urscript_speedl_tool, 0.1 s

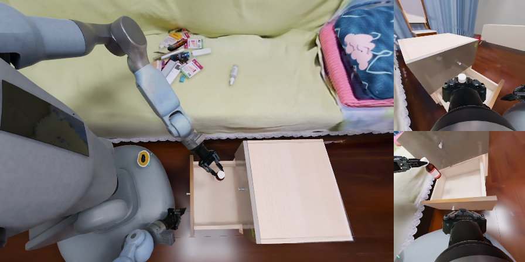R -64 949 10, 46 79 41, 12 40 -91, 0. L 101 815 147, 60 57 -56, -69 0 -73, 30. Camera 1082, -1 91 41, 100 1 0

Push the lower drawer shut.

speedl(in_tool([-0.013, -0.013, -0.003, 0.03, -0.02, -0.04]), a=5) # right
rq_move(255) # right
speedl(in_tool([-0.088, 0.024, 0.114, 0.00, 0.00, 0.00]), a=5) # left
rq_move(255) # left
